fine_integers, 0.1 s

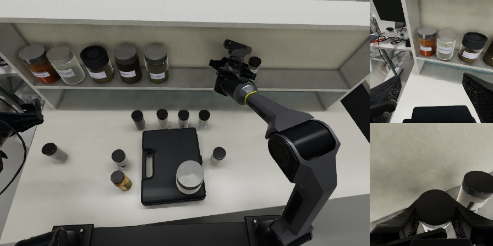R 548 -249 216, 80 -38 -47, -44 -90 -2, 41. L 298 375 309, 88 22 -41, 25 -97 1, 96. Camera 14 -21 694, 51 -5 -86, -5 -100 3
54834,-24860,21642,24518,-5797,14857,4145,29803,37532,30889,-25149,-3232,-16221,9649

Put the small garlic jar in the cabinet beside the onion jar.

54800,-24795,21688,24539,-5780,14809,5840,29805,37543,30886,-25150,-3242,-16219,9646
